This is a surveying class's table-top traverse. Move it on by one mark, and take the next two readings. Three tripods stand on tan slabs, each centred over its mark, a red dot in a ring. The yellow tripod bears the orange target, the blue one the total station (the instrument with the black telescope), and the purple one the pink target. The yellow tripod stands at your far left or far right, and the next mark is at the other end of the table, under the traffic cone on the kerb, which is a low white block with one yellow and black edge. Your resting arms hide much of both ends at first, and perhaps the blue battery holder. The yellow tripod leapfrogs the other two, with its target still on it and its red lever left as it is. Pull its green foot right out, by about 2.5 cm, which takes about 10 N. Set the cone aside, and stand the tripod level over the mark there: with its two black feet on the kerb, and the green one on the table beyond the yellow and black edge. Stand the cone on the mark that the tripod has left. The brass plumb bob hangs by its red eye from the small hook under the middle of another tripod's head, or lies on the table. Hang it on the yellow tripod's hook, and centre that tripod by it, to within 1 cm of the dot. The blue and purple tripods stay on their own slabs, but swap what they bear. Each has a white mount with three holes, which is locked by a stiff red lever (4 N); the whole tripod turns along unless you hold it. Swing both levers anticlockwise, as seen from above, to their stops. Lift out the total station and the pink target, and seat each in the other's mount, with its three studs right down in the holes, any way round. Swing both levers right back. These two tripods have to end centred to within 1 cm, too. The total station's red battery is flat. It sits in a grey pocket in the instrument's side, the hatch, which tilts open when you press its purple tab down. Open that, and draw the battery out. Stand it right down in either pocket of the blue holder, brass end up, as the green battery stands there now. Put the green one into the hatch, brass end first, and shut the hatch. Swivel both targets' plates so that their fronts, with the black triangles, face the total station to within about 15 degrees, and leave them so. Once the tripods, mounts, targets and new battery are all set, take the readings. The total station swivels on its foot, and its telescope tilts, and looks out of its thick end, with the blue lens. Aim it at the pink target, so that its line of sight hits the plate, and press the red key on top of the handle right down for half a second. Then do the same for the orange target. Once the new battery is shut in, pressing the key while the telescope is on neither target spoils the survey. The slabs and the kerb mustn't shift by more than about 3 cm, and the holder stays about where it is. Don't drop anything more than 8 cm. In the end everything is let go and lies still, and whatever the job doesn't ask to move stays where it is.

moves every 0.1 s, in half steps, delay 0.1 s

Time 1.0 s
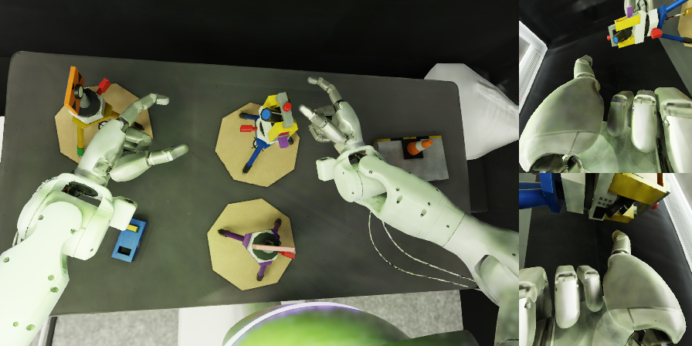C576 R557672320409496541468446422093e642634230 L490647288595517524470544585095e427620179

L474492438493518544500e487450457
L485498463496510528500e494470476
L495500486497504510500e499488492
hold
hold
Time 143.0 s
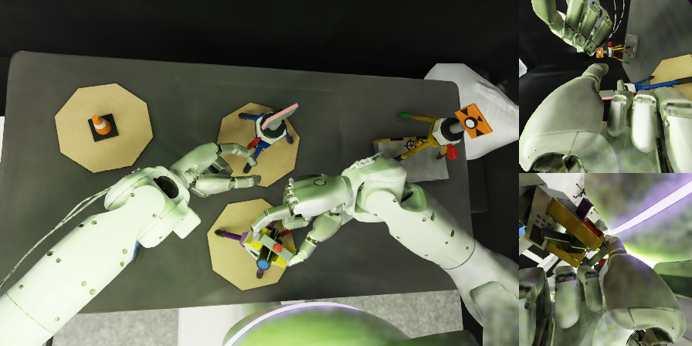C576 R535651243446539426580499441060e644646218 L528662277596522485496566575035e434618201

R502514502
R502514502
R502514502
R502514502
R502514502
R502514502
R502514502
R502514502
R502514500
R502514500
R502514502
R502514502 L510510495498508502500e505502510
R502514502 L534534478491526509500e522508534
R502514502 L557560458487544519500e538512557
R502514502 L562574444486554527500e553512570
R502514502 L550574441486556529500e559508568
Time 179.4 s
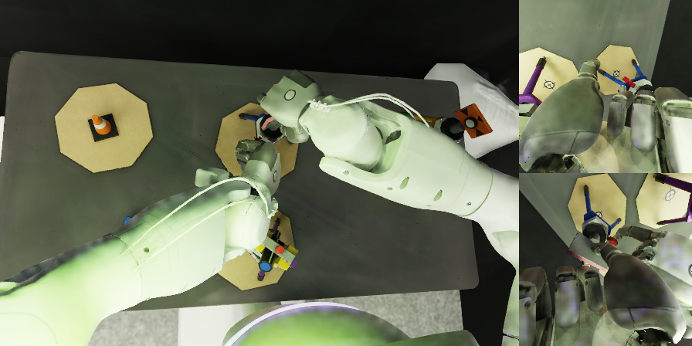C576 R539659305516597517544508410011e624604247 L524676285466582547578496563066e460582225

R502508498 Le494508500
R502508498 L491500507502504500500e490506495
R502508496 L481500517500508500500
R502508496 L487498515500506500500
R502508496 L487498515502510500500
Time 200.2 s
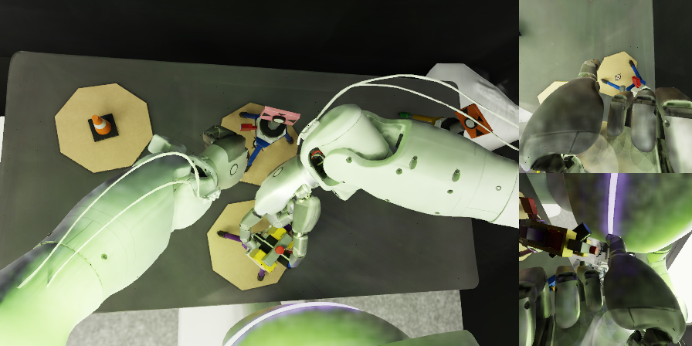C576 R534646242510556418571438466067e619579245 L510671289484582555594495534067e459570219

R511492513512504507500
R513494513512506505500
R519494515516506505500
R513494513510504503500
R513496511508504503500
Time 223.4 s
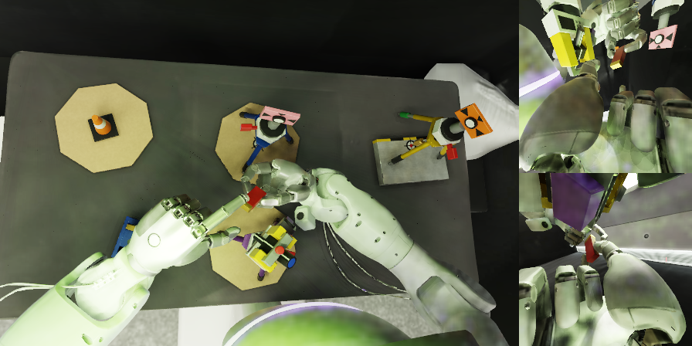C576 R527654265436444448576463446022e627659214 L517646257581542542508423563067e425612177

hold
hold
L500500500500500500464
L500500500500500500464
L500500500500500500489
hold
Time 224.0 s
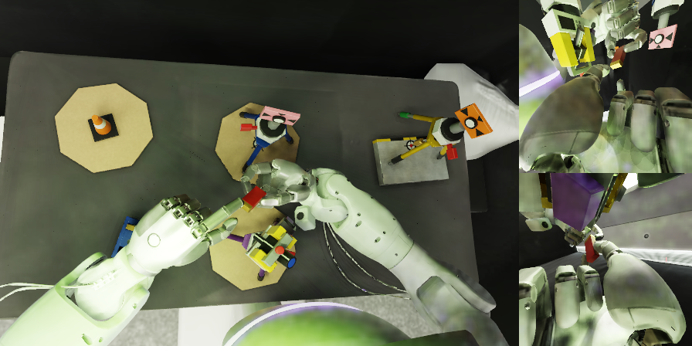C576 R527654265436444448576463446022e627659214 L517646257581542542508422563030e425612177

hold
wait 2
L506504502
L510506505500498500500
L510506507
L508504505
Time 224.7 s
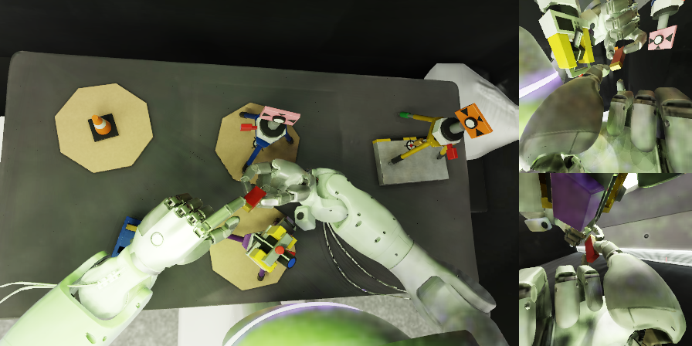C576 R527654265436444448576463446022e627659214 L518647257580542542507422563030e425613178

L508504503498498498500
L508506505
L508506505
L506504502
L506504502
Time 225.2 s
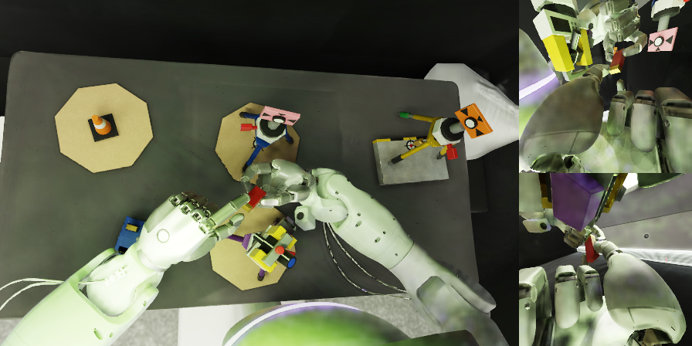C576 R527654265436444448576463446022e627659214 L520648259580541543506423563030e426614180

L504504502
L504504502498500498500e502514498
L506504502e502516498
L506506502
L506504504
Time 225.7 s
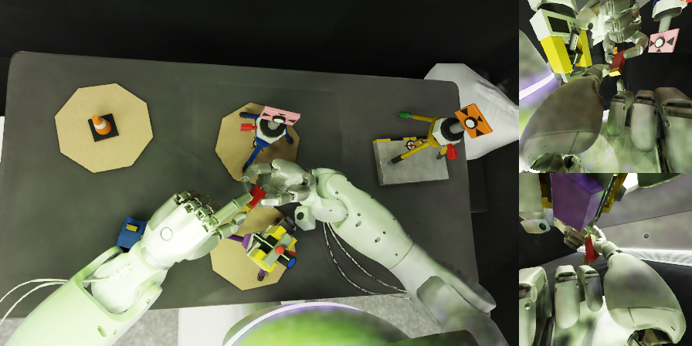C576 R527654265436444448576463446022e627659214 L521648259581540543505423564030e426616181

L506506502500498500500
L506506502
L506504502
L506502500498500498489
L506500500498500500489
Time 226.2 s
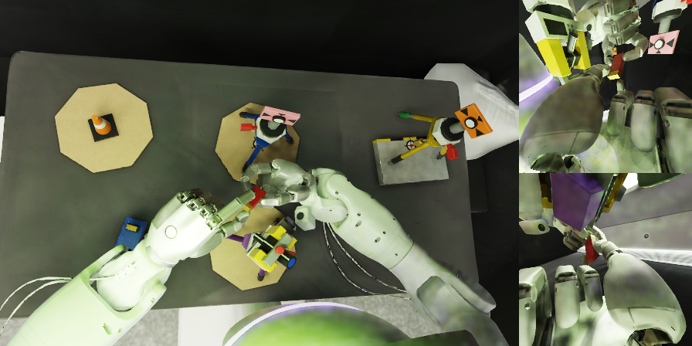C576 R527654265436444448576463446022e627659214 L522649260581540543504423564028e427617182

L504500500500500500477e500510494
L502500500502500500481e500510494
L500502500500498500492
L500500500500500500492
L498500500500500500492
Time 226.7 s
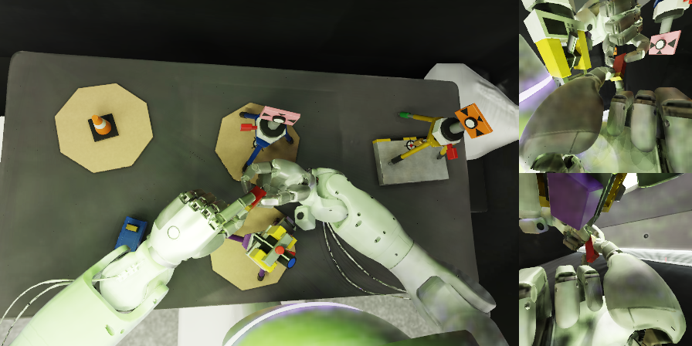C576 R527654266436443448576463446022e627659214 L523649260581540543504423564010e427619182

hold
hold
hold
hold
R500502498498500502515
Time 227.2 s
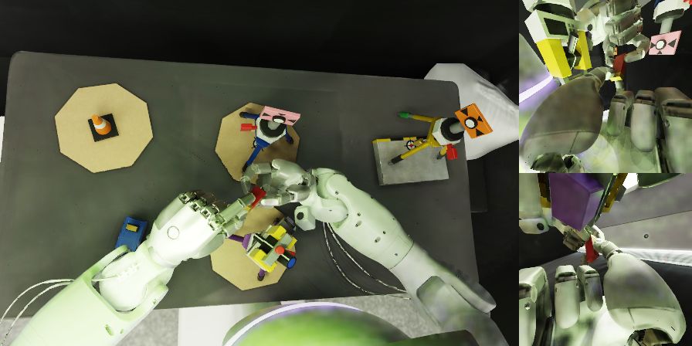C576 R527654265436444448576463446022e627659214 L523649260581540543504423564010e427619181

R498504498498500502515
R500502498500500500518
R500498500500500500512
R500498502500502500505
hold
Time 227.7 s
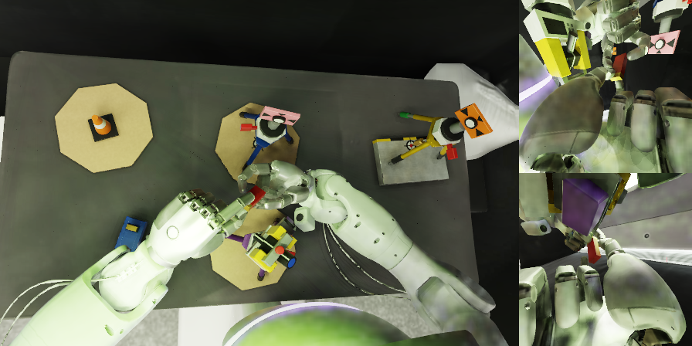C576 R527655265436444448576463446041e627660214 L523649260581540544503423564010e427619181

hold
hold
R504502504
R508506507
R508506507
R506504504
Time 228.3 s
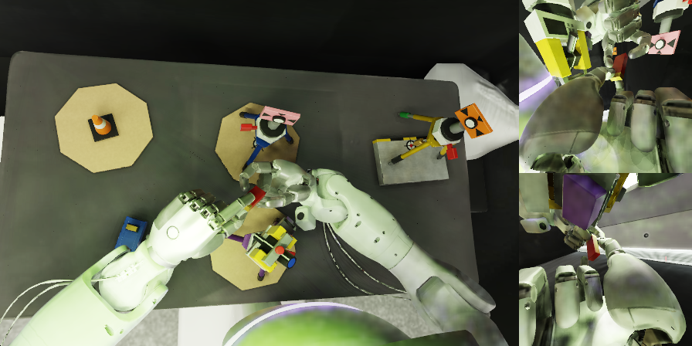C576 R528656266435443449575463446041e627660214 L523649260581540544504423564010e427619181

R506502504
R506504504
R504502502
R502502502
R504502502
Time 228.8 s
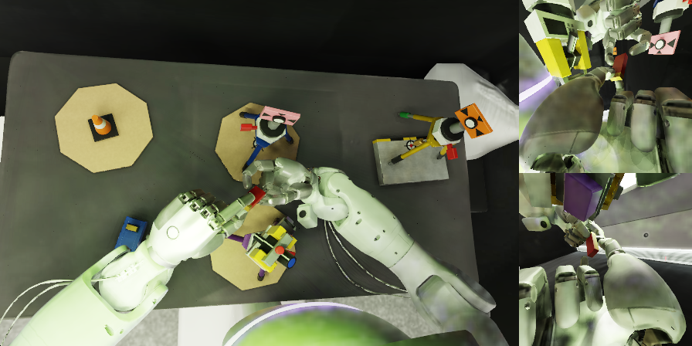C576 R530657267435443449575463446041e627659214 L523649260581540544504423564010e427619181

R504502502
R504504504
R504504504
R504502502
R504502502
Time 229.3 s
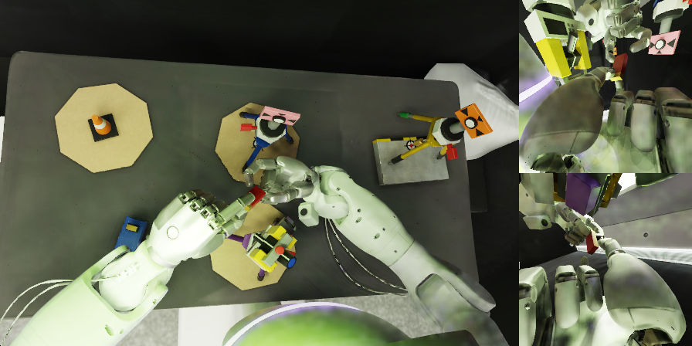C576 R531658268435443449575463446041e627659215 L523649260581540544504423564010e427619181

R504502504
R504502504
R502502502
hold
hold
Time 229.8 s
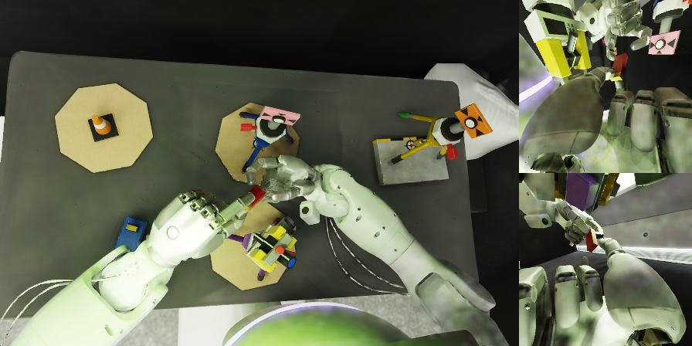C576 R532659269435443449575463446041e627659215 L523649260581540544504423564010e427618181

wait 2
L492506495498502506493e496492494
L471520482492504524493e488468471
L444532464483506539493e482446441
L423536449477506544493e484440417
L420532440475504538493e492448407
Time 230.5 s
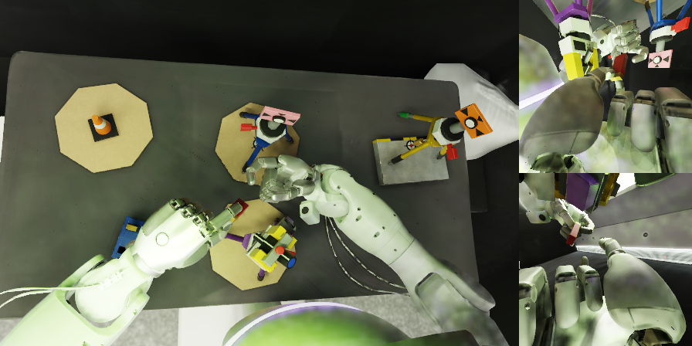C576 R532659269435443449575463446041e626659215 L515655254572560535522433571010e425611173

L434522443476502526493e500462418
L460510463483500515493e504482444
L485500489496498506493e502496476
L496498500
hold
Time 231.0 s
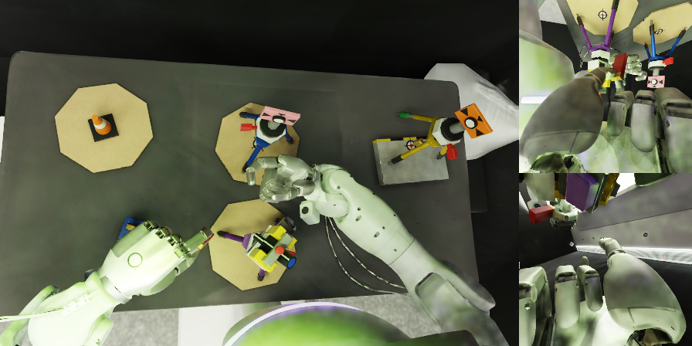C576 R532659269435443449575463446041e626659215 L503659244560576524533449579010e424604158

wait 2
L480520503494496506493e500498498
L425572505475484518493e500494494
L366622499458472533493e501488490
L333636478449466539493e501484488
L340616461451468535493e503484490
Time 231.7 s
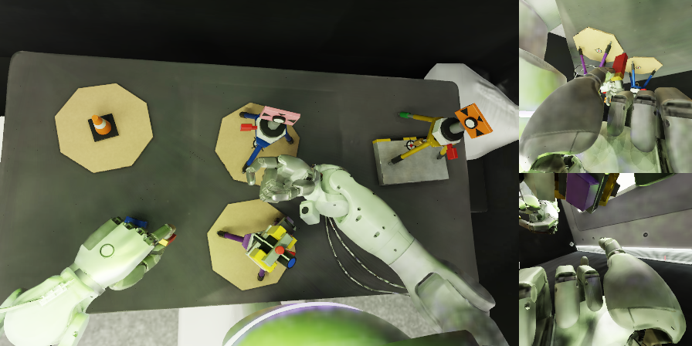C576 R532659269435443449575463446041e626659215 L482677243542590513527474593010e424602156

L392570466468478522493e500488494
L459526485487492507493e500496498
L494504498
hold
hold
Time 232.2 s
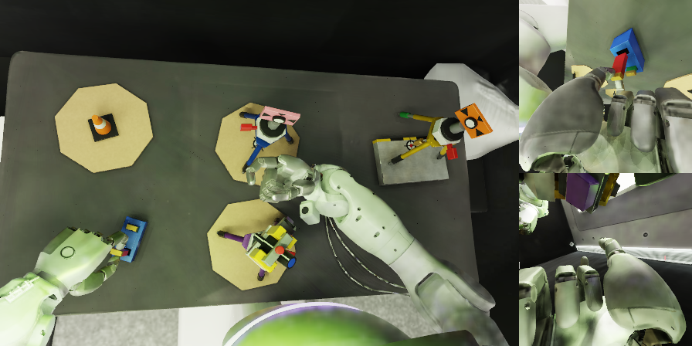C576 R532659269435443449575463446041e626659215 L464690238529596499517495598010e424600155

hold
L502504498500502502493
L502508498
L502510498502500502493
L502510500504500504493
L504508500
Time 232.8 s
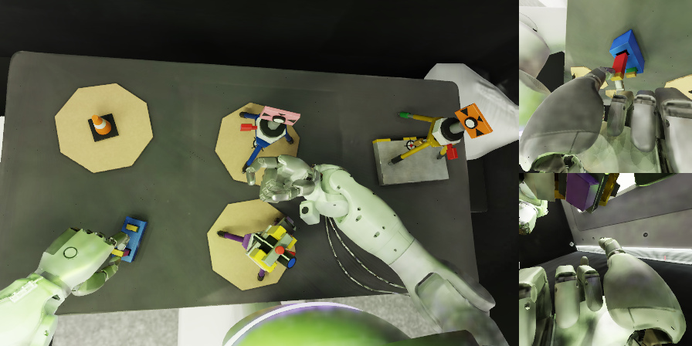C576 R532659269435443449575463446041e626659215 L464691238527596500518495598010e424600156

L502506498500502502493
L502504498
L500506500
L500508500
L500508500
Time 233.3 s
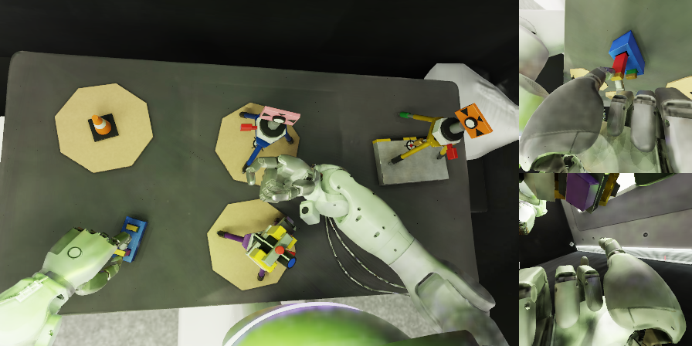C576 R532659269435443449575463446041e626659215 L465693238526597500519495598010e424601157

L500508500
L500508500
L500508500
L500508500
L500506500
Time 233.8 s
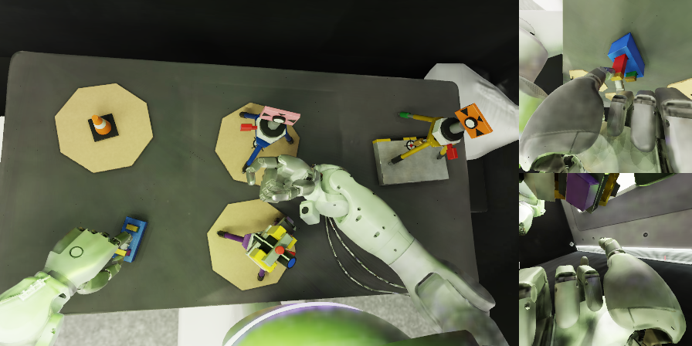C576 R532659269435443449575463446041e626659215 L465695238526597500519495598010e424602158

hold
hold
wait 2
L498512498
L498522500
L500518500
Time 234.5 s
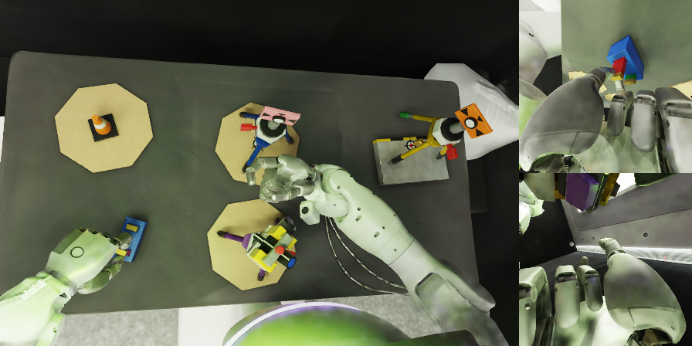C576 R532659269435443449575463446041e626659215 L465697238526597500519495598010e424603159

L502516500
L500518500
L500518500
L500514500
L500506500500500500514
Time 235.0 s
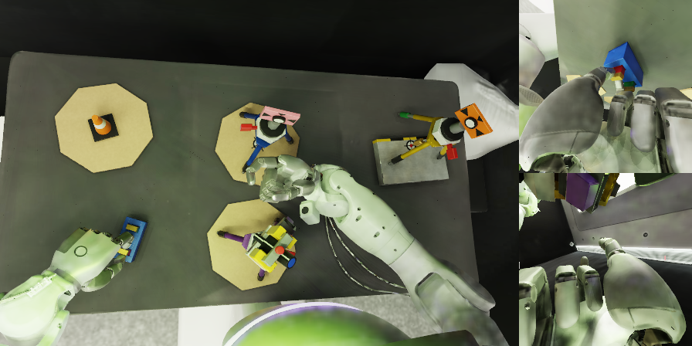C576 R532659269435443449575463446041e626659215 L465702238526597500519495598010e424604161

L496502500500500500514
L496502500500500500519
L500500500500500500513
L500500500500500500506
hold
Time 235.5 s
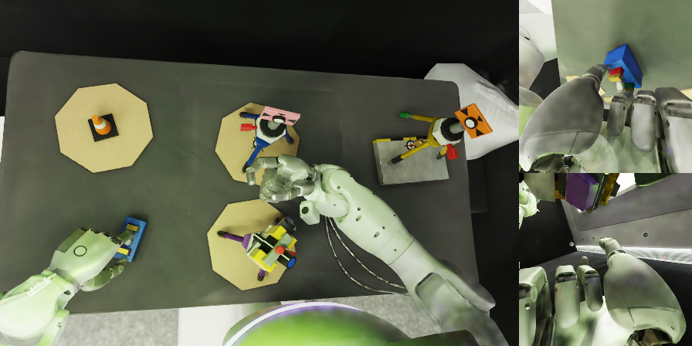C576 R532659269435443449575463446041e626659215 L464702238526597501519494598029e424605162

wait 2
L498488498
L498476500
L496480502
L496480500
L496474500
